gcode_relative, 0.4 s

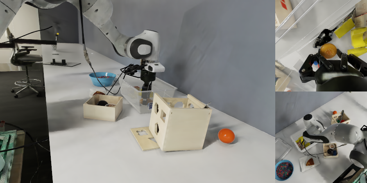R 664 147 10, 0 0 -100, 64 77 0, 70. Camera 208 -636 356, 44 85 -31, 90 -44 5

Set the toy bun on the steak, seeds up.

G91 G1 X-0.3 Y-0.3 Z40.4 A0.1 B-0.4 C0.0 S30.7
